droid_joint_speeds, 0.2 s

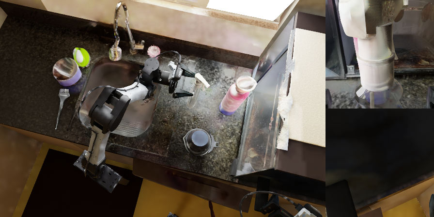R joints -52 70 75 -53 -41 -33, 272 -402 298, 82 0 -57, -3 -100 -4, 98. L joints 1 125 74 53 72 -1, 503 80 183, 33 -94 1, -94 -33 -1, 84. Camera 79 -62 1118, 27 19 -94, 56 -83 0

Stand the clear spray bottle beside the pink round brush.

[0.00, 0.00, 0.00, 0.00, 0.00, 0.00, 0.00, -0.05, 0.03, 0.05, -0.03, -0.05, 0.02, 0.14]
